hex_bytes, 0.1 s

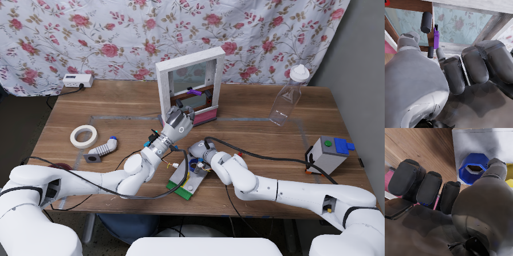R 32 924 492, -1 100 2, 21 3 -98, 65, tips -48 -130 235, -44 -209 236, -13 -144 135, 8 -147 132, 29 -154 129. L -27 746 621, -16 25 96, 65 -71 29, 40, tips -62 141 225, -62 191 226, -25 147 126, -5 153 128, 13 161 121. Camera 968, 1 81 59, 100 -2 0

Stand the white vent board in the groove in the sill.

8057FC80380080080046C8008008008008008008008008008008008008008008008008008008008008008EE800800800800800800800800800800800800800800800
